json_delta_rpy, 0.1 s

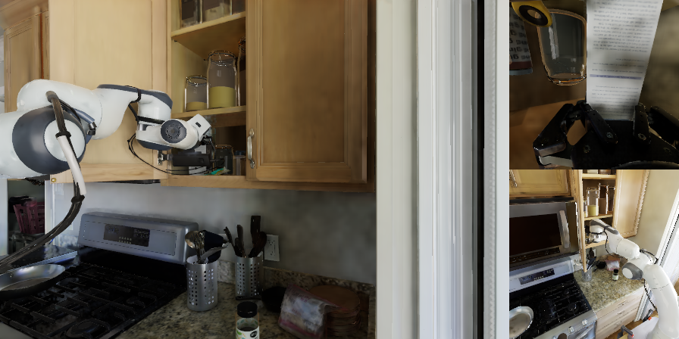R 909 212 650, 90 44 0, -44 90 0, 65. Camera 42 -482 546, 89 45 -1, 45 -89 0

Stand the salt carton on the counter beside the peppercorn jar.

{"arm": {"position": {"x": -1.5, "y": -1.3, "z": 12.5}, "rotation": {"roll": 0.3, "pitch": -0.5, "yaw": 0.0}, "grip": 0.27}}
